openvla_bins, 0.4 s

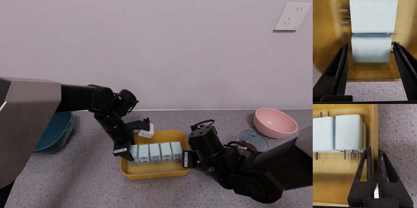R 115 169 468, -16 14 98, 98 8 15, 7. L -87 162 489, 26 73 63, 7 64 -77, 60. Camera 489, 0 -77 -64

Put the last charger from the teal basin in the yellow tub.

128 128 128 128 128 128 2 127 121 122 128 126 125 167
